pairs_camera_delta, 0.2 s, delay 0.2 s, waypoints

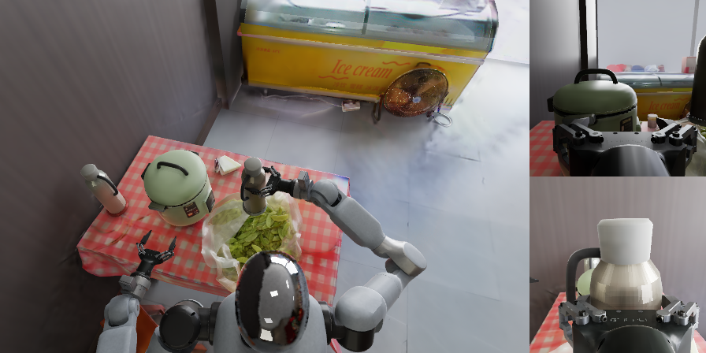R -57 6 1193, -91 -19 37, 37 -77 52, 96. L -388 216 1178, 24 -75 61, 97 20 -14, 101. Camera 1384, 0 -56 -83

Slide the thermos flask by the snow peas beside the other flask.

R: position x=-24 y=+13 z=-23 rotation rx=+0.8 ry=-2.3 rz=-1.4 grip=-41 | L: position x=+37 y=-3 z=-1 rotation rx=+0.0 ry=+3.0 rz=+4.5 grip=+1
